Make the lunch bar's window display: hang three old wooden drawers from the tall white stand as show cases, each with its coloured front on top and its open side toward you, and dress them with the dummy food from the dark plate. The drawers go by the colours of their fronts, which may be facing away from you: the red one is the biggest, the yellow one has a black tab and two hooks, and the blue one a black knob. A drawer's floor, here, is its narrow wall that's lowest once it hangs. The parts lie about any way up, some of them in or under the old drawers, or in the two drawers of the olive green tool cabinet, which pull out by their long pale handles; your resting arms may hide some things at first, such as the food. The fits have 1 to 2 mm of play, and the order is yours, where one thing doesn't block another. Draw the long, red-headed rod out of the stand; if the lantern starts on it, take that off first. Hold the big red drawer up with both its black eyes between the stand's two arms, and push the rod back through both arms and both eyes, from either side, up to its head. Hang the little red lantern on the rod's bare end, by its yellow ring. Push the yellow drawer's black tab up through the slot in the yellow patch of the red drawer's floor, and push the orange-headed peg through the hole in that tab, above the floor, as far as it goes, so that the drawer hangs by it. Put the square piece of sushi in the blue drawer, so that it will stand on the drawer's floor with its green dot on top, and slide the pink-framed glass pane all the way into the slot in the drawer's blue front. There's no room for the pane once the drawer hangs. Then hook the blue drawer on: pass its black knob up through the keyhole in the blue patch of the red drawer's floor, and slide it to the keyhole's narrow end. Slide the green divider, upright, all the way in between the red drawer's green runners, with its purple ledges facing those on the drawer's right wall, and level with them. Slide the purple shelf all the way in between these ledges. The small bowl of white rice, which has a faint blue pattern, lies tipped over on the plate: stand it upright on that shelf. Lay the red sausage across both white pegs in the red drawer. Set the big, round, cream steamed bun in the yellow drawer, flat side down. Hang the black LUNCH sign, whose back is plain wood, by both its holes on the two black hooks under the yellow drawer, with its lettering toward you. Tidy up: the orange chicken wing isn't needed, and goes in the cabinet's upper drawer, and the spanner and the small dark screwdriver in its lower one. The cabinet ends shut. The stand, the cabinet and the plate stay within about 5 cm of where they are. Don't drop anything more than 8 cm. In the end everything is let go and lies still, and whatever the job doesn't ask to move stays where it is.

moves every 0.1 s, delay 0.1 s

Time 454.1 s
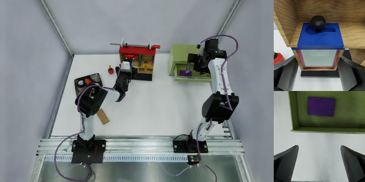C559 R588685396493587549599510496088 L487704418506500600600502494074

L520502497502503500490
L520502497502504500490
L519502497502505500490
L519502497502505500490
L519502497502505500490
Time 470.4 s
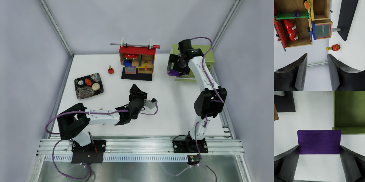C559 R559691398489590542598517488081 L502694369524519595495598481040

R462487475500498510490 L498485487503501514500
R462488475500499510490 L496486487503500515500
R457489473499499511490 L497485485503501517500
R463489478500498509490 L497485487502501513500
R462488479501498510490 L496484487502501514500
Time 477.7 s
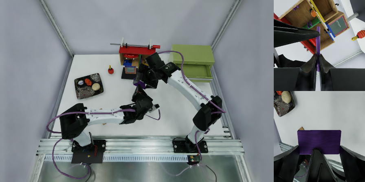C559 R506683371453580537585552495081 L507687367520525595444583490005

R499502496
R499502496
R499502496
R499502496
R499502497
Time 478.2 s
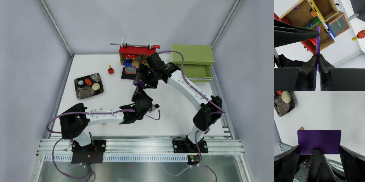C559 R506683371453580537585552495081 L507687367520525595445583490005

R500501497
R500502497
R499501497
R500501497499499500514
R500501497499499500510
R499501497499499500510
R501500502
R503498509503503499500 L497500500
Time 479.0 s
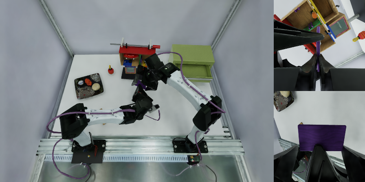C559 R505683368452582532585552496090 L508687367522526594443582491005

R503498510503503499500 L497500500
R503498510503503499500 L497500500
R505497509503503499500 L498500499
R506496507503503499500 L498501499
R508492504502502499500 L498501500
R510488500 L497501500
R514480496 L498500500
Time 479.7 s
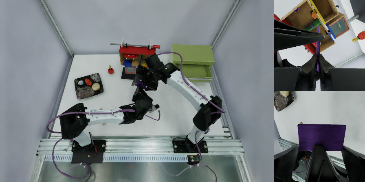C559 R505684368452582532586552496090 L508688367522526594444582491005

R519472493
R519464493504502501500
R518460493505501502500
R514468495505501501500
R510479497503500500500
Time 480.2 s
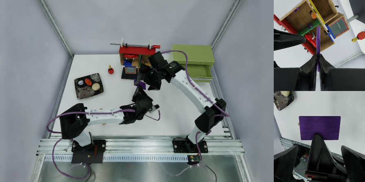C559 R509677365453582533585552494090 L508688367522526594444582490005

R508489499
R506492501
R506491502
R505491503503500500500
R504492503503500500500
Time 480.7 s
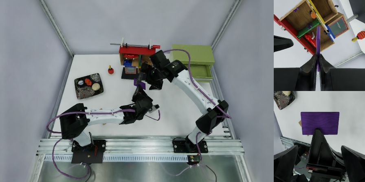C559 R511675365453582533586552494090 L508688367521526594444582490005

R503495502
R501496500
R500497500
hold
hold
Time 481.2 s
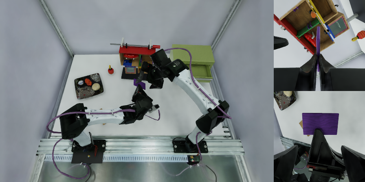C559 R511673365453581534586552496090 L508688367521526594444582490005

hold
R508500500502500498500
R516501500504500496500
R531503500505500493500
R543508498506500490500
R544514497505500488500
R546517497504500487500
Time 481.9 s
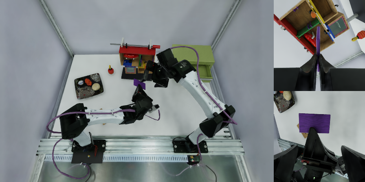C559 R519670365455580541587549499090 L508688367521526594444582490005

R545518497504499486500
R548519498504499486500
R550519497504499486500 L502498503501500497496
R550517497504499486500 L504496506501500494496
R548517497504499487500 L506495508502500492496
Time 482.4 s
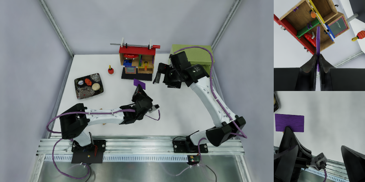C559 R537671364466580549592538502090 L508688367521526594444582490005

R548517498504499486500 L509494515503499487496
R548519498504499486500 L512494523504498484496
R546517499504498487500 L515495528505498482496
R546517500504498487500 L518493531505499479496
R546515502505497487500 L521488531506500476496
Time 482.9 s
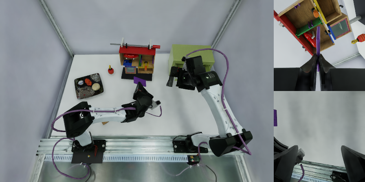C559 R556673363477579557597525503090 L509688372519520596453588491005

R543514503505497488500 L521486531506500476496
R543514504506497489500 L521486532506500476496
R542513505506497489500 L521488532506501476496
R541513505506496490500 L520490531506501477496
R526511507504495493500 L517492523505502482496
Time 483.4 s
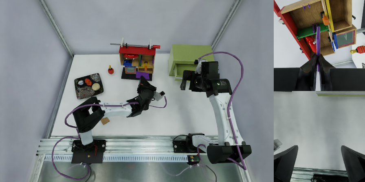C559 R575675361491577564599511502090 L513686383518510598473596495005

R522511507504495494500 L516492521505502483496
R518511508503495495500 L515492519504502485496
R519513507502497496500 L515492520504502485496
R520511506502498496500 L513494519504502487496
R515511507502497497500 L511495517503503488496
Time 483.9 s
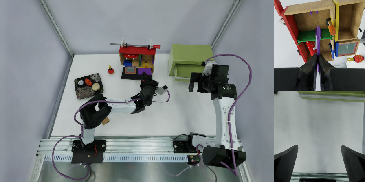C559 R586676361497573568600502502090 L516684389516504599487599498005

R510511507501497498500 L511496514503503490496
R507511506 L511496513503503491496
R506512506500498500500 L511496512503503492496
R507512505500499501500 L511497512502503493496
R507513505 L510498512502503494496
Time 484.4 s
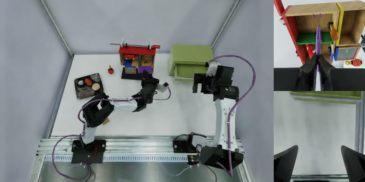C559 R591676361500572570600497502090 L517684392515501599493600500005

R506512505500500501500 L510498512502503494496
R503512506 L509498510502503495496
R500512507 L509499508502503495496
R499511507 L509498507502504495496
R499511507499499502500 L508498507502504495496
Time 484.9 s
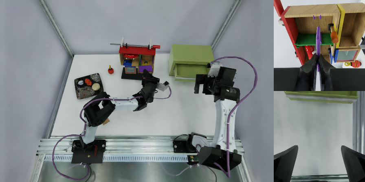C559 R593676360502571571600496501090 L518684394515500599495600501005

R499511506498499503500 L508498506501504496496
R499511506498499503500 L507498506501503497496
R499510505498499502500 L505499503501502498496
R498508505 L504499501
R499505503
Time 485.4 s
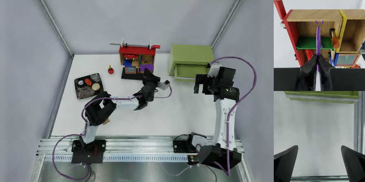C559 R593678361501572570600498501090 L520684396518498598498600502005

R499501502
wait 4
L499500501
L498501502499498501496
L499501505
L499502507499498502496
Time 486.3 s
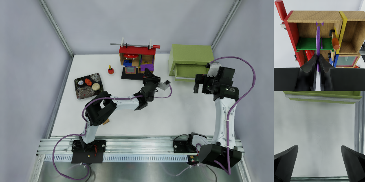C559 R593679362500572570600498501090 L520683396518498598499600503005

L498504509499498503496
L498506510498498504496
L498506510498499504496
L499505509498499504496
L499504507499500503496
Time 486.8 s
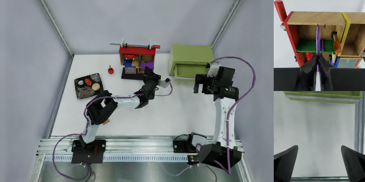C559 R593679362500572570600498501090 L520683399516497599500600503005

L500505507499500503496
L499505506499500503496
L499505506499500503496
L499505506498500503496
L499505506498500503496
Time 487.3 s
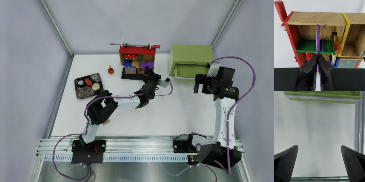C559 R593679362500572570600498501090 L521683399516497599500600503005

L499505505499500503496
L498505504499500503496
L498505503499500503496
L498505503499500503496
L498505502
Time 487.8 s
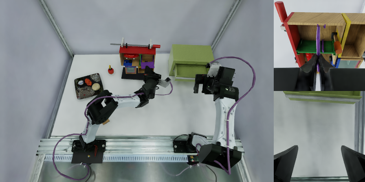C559 R593679362500572570600498501090 L521682400517497598499600503005

L498505502
L498505501
L498505500
L498505500
L498505500
L498504500
L498504500
L498504500
L498504500
L498504500
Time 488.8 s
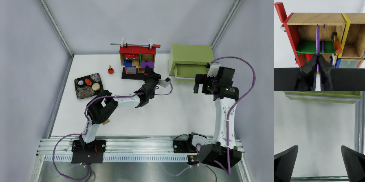C559 R593679362500572569600498501090 L521683400518497598498600503005

L498503500
L502497496
L506490491502501496496
L507487491503502495496
L505487493503502495496
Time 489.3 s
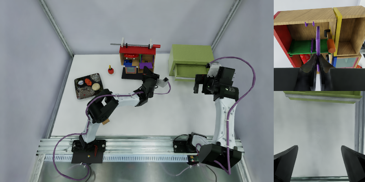C559 R593679362500572569600498501090 L518687403515502599493600499005

L505487493503502495496
L504488494503501495496
L501489496502501496496
L499491498502500497496
L499492499501500497496
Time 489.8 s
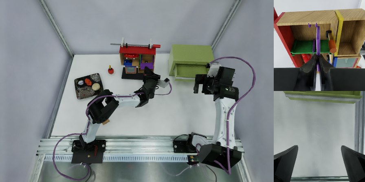C559 R593679362500572569600498501090 L520686401516500599494600500005

L499492499
L499492499
L499492499
L500493497
L501494495
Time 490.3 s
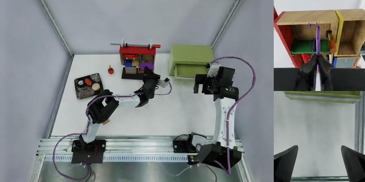C559 R593679362500572569600498501090 L520686401515500599496600501005

L501498493
L500507493499500502496
L500512492497500504496
L499514493497499505496
L499511495497498504496
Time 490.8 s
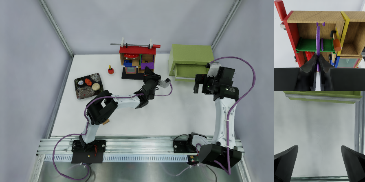C559 R593679362500572569600498501090 L521683398517497599499600503005

L499508496497498504496
L499506498497498503496
L500504498497498503496
L499504501497497503496
L498504504497497504496
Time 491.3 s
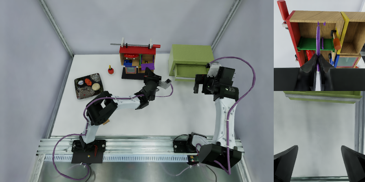C559 R593679362500572569600498501090 L521683397517497599500600503005

L499505506497498504496
L500504507497499504496
L500503507498499503496
L500502508498499503496
L501502507498498503496
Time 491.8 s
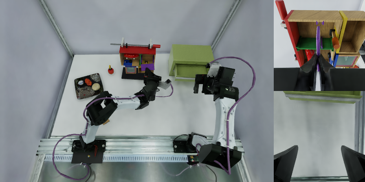C559 R593679362500572569600498501090 L521683396516498599500600502005

L501502506498498503496
L501502506498499503496
L500504506498499504496
L500505505498499504496
L500505504498499503496
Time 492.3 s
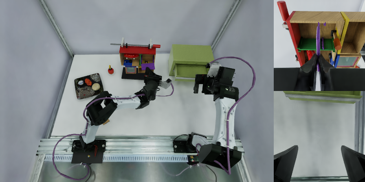C559 R593679362500572569600498501090 L522682397516499599499600502005

L499506504499499503496
L499506503
L499506503
L499506502
L500506502
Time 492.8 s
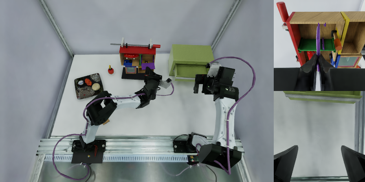C559 R593679362500572569600498501090 L521682397516500599498600501005

L501506501
L501506501
L501505500
L500502500
hold
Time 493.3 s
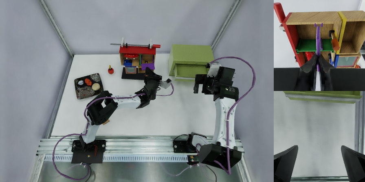C559 R593679362500572569600498501090 L522684398515500599496600500005

hold
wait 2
L499499500
L498500501
L498500502
L497501503
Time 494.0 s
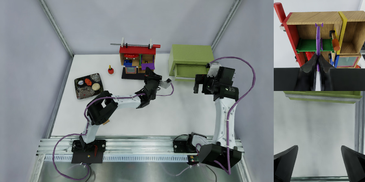C559 R593679362500572569600498501090 L521683398515500599497600501005

L498501504
L499502504
L500502504
L502502504
L503501504
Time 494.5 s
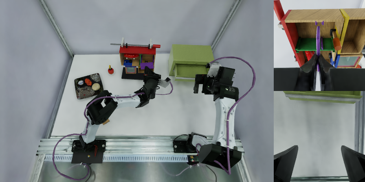C559 R593679362500572569600498501090 L520683399514500599497600501005

L504501505
L505500505
L505499505
L506497505
L506497505
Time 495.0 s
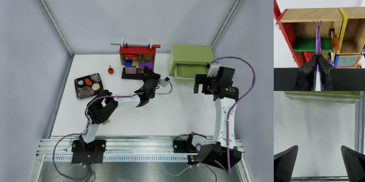C559 R593679362500572569600498501090 L519684400513500599496600500005

L506497504
L506498503
L506499502
L507499502
L507499502
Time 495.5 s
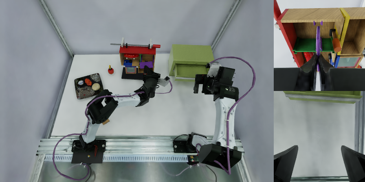C559 R593679362500572569600498501090 L519684401513500599497600501005

L506499501
L503500500
hold
hold
hold
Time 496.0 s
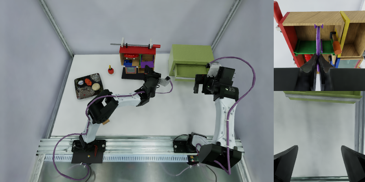C559 R593679362500572569600498501090 L521684402515500599497600501005

hold
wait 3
L501499499
L503499498
L504499498500501499496
L505499498
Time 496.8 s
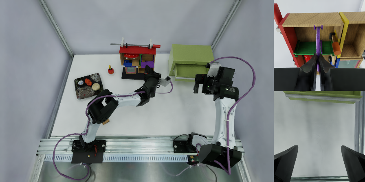C559 R593679362500572569600498501090 L521684402515500599497600500005

L504500499500503499496
L503500501501505499496
L502500502501507499496
L501500502501508500496
L501500501501509500496
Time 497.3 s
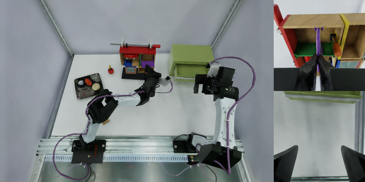C559 R593679362500572569600498501090 L521683403517500599497600500005

L501500499501510500496
L500499498501510500496
L500498497500510500496
L500498497500508500496
L500499498500507501496
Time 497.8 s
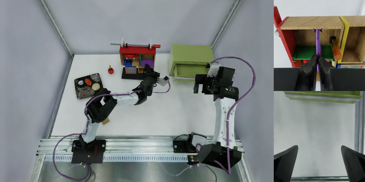C559 R593679362500572569600498501090 L521684405524499597497600501005

L500499498500506500496
L499499499500505500496
L499499498500504500496
L499499497500503500496
L499499496
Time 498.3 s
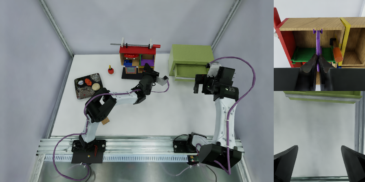C559 R593679362500572569600498501090 L521684406526499596497600501005

L499499495
L499499496
L499499496
L499498496
L499499496
L499499497
L500499498
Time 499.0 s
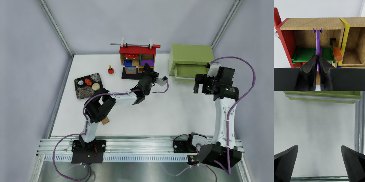C559 R593679362500572569600498501090 L520684405529499596497600501005

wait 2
L500499501
L500499502499500500496
L500499506
L501499509
L501499514
L501499517499500501496
L502498520
L502499520
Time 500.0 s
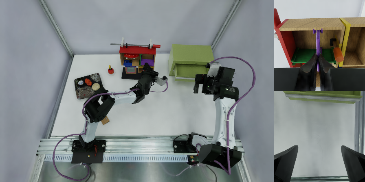C559 R593679362500572569600498501090 L520684407530501595496600500005

L503500517
L504500517
L503500518
L503500516
L502500516501498498496
